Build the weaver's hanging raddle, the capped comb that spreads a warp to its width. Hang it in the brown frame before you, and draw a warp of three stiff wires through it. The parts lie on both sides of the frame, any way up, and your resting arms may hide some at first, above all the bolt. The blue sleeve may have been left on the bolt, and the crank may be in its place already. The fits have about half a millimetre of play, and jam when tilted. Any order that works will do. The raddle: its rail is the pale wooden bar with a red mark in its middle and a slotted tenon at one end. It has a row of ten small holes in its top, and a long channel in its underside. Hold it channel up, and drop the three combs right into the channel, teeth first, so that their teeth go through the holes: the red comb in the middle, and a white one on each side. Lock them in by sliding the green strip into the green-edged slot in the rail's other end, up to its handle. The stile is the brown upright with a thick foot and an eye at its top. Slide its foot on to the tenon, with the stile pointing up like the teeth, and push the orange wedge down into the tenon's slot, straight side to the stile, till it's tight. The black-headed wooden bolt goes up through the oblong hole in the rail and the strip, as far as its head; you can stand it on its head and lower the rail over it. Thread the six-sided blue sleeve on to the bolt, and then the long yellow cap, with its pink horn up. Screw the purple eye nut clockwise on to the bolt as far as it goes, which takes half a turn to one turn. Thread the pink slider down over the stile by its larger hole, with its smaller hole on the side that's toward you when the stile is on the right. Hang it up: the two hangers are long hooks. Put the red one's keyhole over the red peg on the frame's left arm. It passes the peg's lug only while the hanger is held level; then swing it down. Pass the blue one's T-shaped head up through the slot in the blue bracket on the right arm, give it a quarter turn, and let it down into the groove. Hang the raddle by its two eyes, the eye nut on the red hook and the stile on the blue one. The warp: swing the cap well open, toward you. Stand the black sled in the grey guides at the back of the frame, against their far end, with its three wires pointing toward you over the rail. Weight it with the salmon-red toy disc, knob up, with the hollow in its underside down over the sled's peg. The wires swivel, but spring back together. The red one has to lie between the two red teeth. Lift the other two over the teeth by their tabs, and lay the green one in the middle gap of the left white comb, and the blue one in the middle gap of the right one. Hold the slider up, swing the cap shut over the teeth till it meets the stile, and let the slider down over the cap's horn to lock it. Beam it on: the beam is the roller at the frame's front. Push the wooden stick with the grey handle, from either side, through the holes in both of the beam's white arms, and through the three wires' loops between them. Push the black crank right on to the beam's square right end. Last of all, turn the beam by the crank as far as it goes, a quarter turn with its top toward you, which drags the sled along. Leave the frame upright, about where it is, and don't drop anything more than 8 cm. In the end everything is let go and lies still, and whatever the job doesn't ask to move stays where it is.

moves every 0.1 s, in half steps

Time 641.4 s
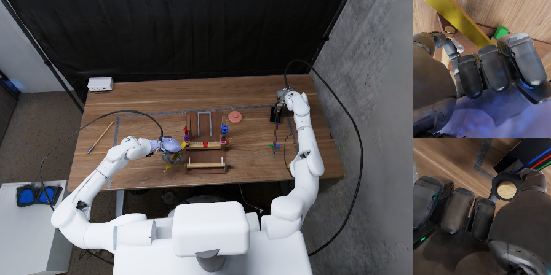C560 R603792475526596494478499402048e594723352 L462787386505597475551519584000e378727306

R500494504
R500494502
R500492504
R500492504
R500494504
R500494504
R500492504
R498492504
R498492504
R500492504
R500494504
R500494504
R500494504
R500492504
R498492504
R468460504498498504490
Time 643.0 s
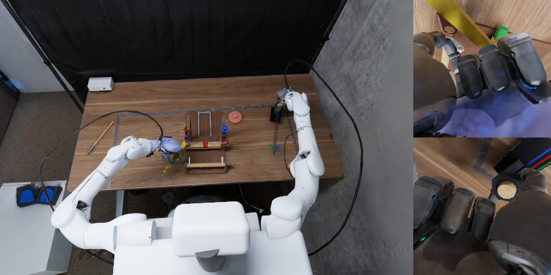C560 R603792475525596492478498403048e594723353 L462787386505597475551519584000e378727306

R440426503496498506490
R421402514500496508490
R417400516500494508490
R423406514500494508490
R423406516500496508490
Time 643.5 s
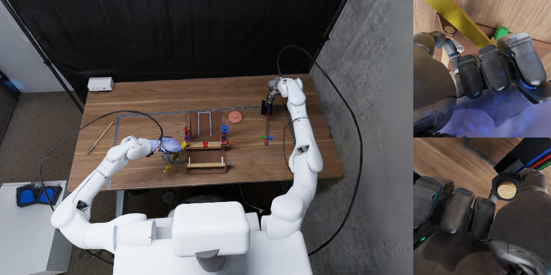C560 R585772476520597489481493402048e592718356 L462787386505597475551519584000e378727306

R421408516500496508490
R419408516500494506490
R419412518502494506490e477454529
R417416520502496506490e475450529
R417422518500494504490
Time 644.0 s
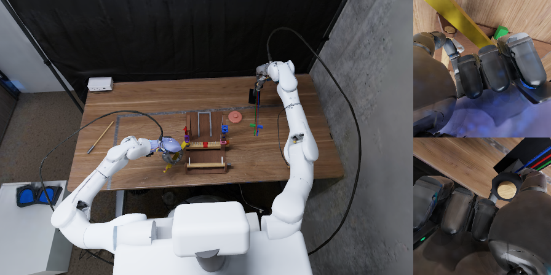C560 R565751480515598489485491401048e585709363 L462787386505597475551519584000e378727306

R413426518500494504490
R411430520502494504490
R411436520502494502490
R421450516502494502490
R431464515
